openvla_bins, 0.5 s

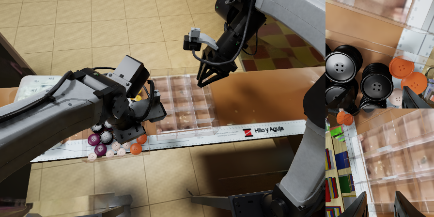R 106 -79 508, -48 65 58, 6 -64 76, 29. L -84 55 526, 10 34 93, 41 84 -35, 47. Camera 558, 5 -42 -91

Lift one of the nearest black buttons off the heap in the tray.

128 128 128 128 128 128 73 127 134 136 121 124 130 122
